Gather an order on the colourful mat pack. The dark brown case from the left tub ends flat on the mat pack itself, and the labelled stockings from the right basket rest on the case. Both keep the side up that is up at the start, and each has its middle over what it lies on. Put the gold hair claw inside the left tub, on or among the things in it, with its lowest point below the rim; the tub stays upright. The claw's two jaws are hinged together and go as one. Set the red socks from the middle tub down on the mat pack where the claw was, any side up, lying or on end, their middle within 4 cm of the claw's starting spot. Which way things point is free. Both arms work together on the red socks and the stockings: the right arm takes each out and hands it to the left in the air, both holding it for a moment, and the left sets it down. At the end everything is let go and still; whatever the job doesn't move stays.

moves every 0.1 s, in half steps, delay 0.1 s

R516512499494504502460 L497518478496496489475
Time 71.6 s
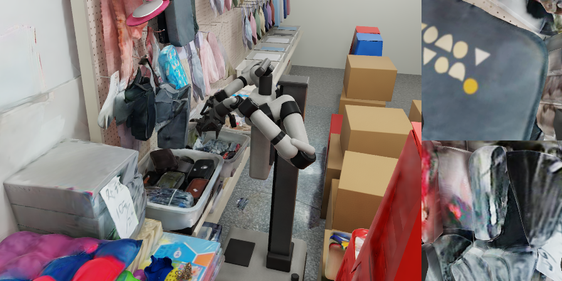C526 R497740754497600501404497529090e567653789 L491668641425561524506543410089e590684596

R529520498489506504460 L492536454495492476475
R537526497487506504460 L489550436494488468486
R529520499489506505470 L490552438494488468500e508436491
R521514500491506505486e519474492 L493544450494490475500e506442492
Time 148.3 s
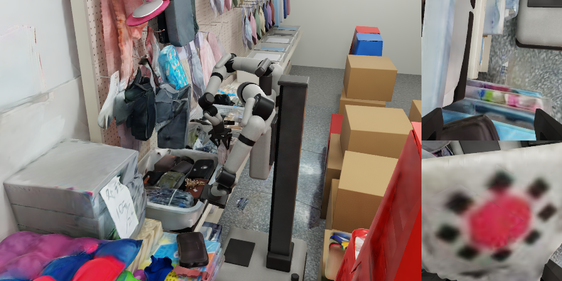C526 R517727695522598501579483442050e525635757 L502745605489584552595524481062e546632591

L500488569521510487500
L504490574523510487500
L503492572523512485500
L503494570521512485500
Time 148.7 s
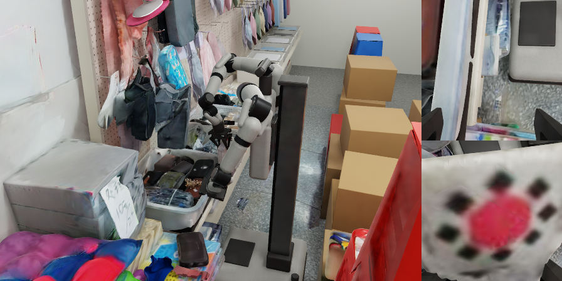C526 R517727695522598501579483442050e525635757 L503742618500576564596519478062e543634591

L501494571521512485500
L504494574523512485500
L503494572523510487500
L503494572523512485500
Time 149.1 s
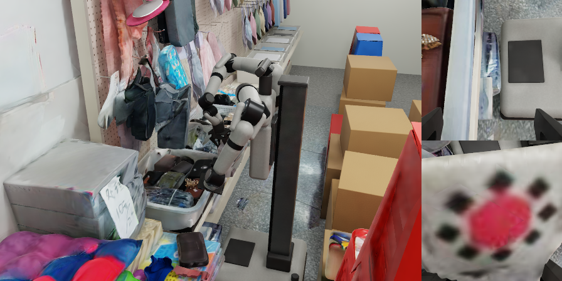C526 R517727695522598501579483442050e525635757 L504741631513566574595513472062e537637590

L506494574522512483500
L503494572521512485500
L508492573521512485500
L508492575523512485500
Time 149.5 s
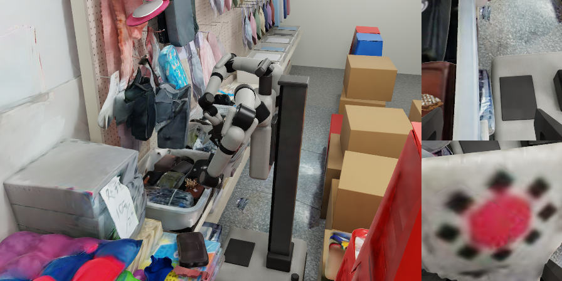C526 R517727695522598501579483442050e525635757 L505739645525553581594508466062e529642590

L507490571523512485500
L509490570523512485500
L508488573522512483500
L507490571521512485500
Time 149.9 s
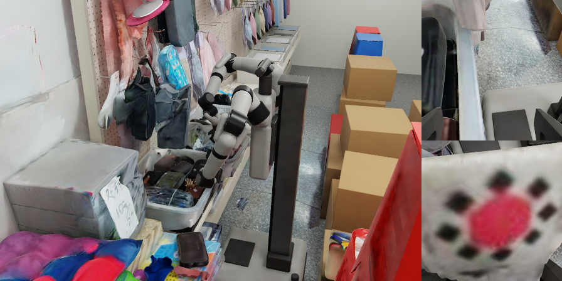C526 R517727695522598501579483442050e525635757 L506737658537538585591503459062e522648591

L509488570521512485500
L510486572522512483500
L509486570522510483500e455540524
L515488571519508486500e458538527
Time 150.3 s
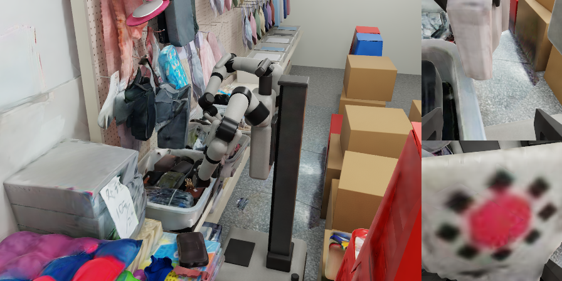C526 R517727695522598501579483442050e525635757 L508734672547521586588500452062e515656594

L520496567515510489500
L508490569514506491500
L504494547510502493500
L511504536503500495500
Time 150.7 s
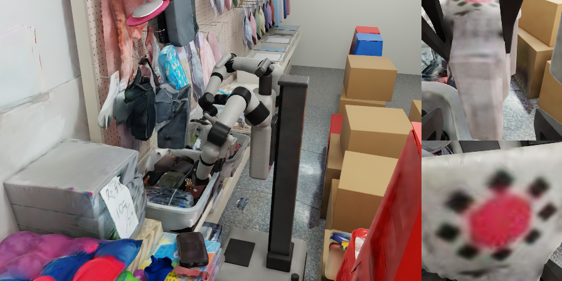C526 R517727695522598501579483442050e525635757 L512731684554509584584500446062e508662598

L515508535
L518506538
L516504531
L513506523
